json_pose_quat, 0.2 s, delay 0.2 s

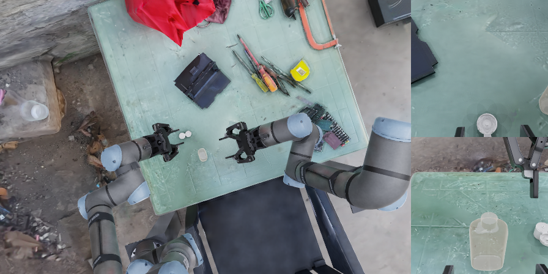R 315 29 121, 0 82 -58, 100 -1 0, 64. L 405 175 87, 0 -65 -76, -100 1 0, 46. Camera 382 38 1694, -1 3 -100, -32 -95 -2
{"right": {"position": [0.315, 0.029, 0.121], "rotation": [0.325, -0.630, -0.626, -0.325], "gripper": 0.064}, "left": {"position": [0.405, 0.175, 0.087], "rotation": [0.244, 0.662, -0.666, 0.242], "gripper": 0.046}}

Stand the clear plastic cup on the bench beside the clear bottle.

{"right": {"position": [0.315, 0.028, 0.121], "rotation": [0.325, -0.630, -0.626, -0.326]}, "left": {"position": [0.406, 0.175, 0.090], "rotation": [0.243, 0.662, -0.666, 0.243], "gripper": 0.045}}
